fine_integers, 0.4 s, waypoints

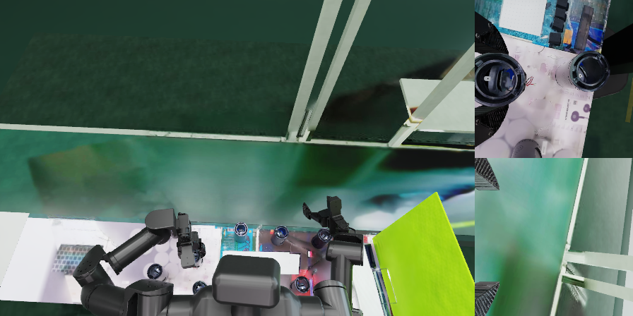R 477 -336 206, 79 22 -58, 29 -96 2, 105. L 233 205 163, -25 -4 -97, -17 98 0, 59. Camera -4 28 1489, 48 -1 -88, 1 -100 1
47735,-33581,20587,-26640,-4056,-13830,10520,23279,20535,16326,2528,-28706,329,5907

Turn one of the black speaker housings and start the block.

47735,-33581,20587,-26640,-4056,-13830,10520,23183,20702,13508,2516,-28677,324,5178
